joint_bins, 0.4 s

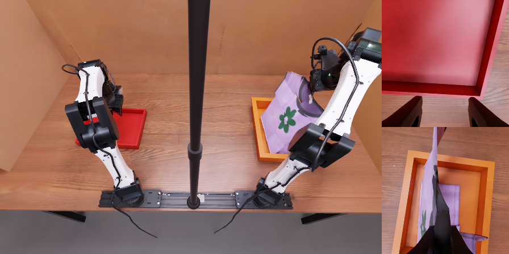R joints -32 97 122 -89 -14 -34, 320 -401 347, 50 -2 -86, 8 -99 8, 11. L joints 19 106 96 -80 0 19, 324 362 162, 0 -1 -100, 0 -100 1, 39. Camera -190 30 845, 55 0 -84, 1 -100 0

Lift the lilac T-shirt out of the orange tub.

126 135 152 121 127 133 0 128 128 128 128 128 128 106
